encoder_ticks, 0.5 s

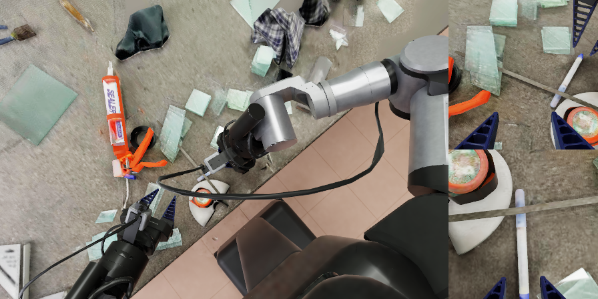R joints -49 -65 65 -118 -70 51 -111, 294 -104 72, 6 48 -88, 99 -12 0, 29. L joints 0 37 -9 -132 63 63 123, 316 69 161, 37 -73 -58, -89 -45 0, 47. Camera 234 -62 822, 11 -9 -99, -65 -76 0
1494,1305,2782,700,1250,2628,782,29,2048,2474,1943,551,2762,2760,3442,47

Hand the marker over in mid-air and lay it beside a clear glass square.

1512,1306,2792,742,1217,2591,701,28,1987,2502,1923,621,2873,2784,3551,46
